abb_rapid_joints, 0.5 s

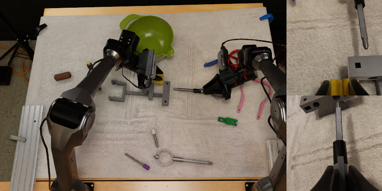R joints 3 118 -74 62 -55 -74, 354 -146 40, -13 82 -55, 92 -11 -39, 14. L joints -18 121 -89 51 43 71, 406 24 57, -8 -70 -71, -99 11 0, 19. Camera -33 17 968, 37 6 -93, 0 -100 -7
T_ROB_R: MoveAbsJ [2.5,118.1,-74.5,61.9,-55.3,-74.5], vmax, fine, tool0;
T_ROB_R: g_MoveTo 13.6;
T_ROB_L: MoveAbsJ [-18.4,121.1,-88.6,50.9,43.2,71.4], vmax, fine, tool0;
T_ROB_L: g_MoveTo 18.6;

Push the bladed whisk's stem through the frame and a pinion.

T_ROB_R: MoveAbsJ [3.0,118.0,-74.0,60.9,-55.5,-73.6], vmax, fine, tool0;
T_ROB_R: g_MoveTo 0.0;
T_ROB_L: MoveAbsJ [-18.8,120.5,-87.5,49.9,43.0,70.9], vmax, fine, tool0;
T_ROB_L: g_MoveTo 0.0;
